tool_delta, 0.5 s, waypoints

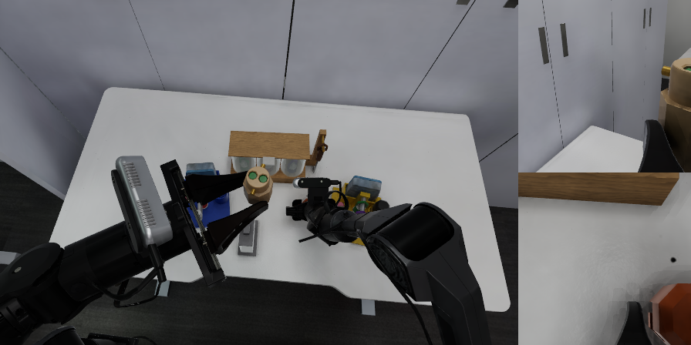R 141 829 290, 1 86 50, 100 -1 0, 56. L -10 337 131, 90 0 43, 43 1 -90, 30. Camera 858, 0 91 42, 100 0 0

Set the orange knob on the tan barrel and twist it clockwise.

R503497501501500500496 L500500500500500500470
